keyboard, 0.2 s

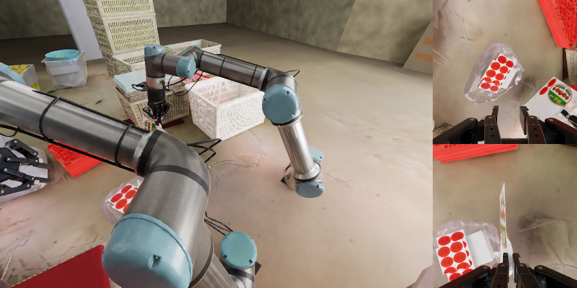R -266 497 749, -11 99 -8, 68 14 72, 9. L -456 395 345, 31 82 48, -16 -45 88, 34. Camera 846, 1 64 77, 100 -1 0

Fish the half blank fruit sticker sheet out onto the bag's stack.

R> a15 f33 s48 q6 x9 L> x1
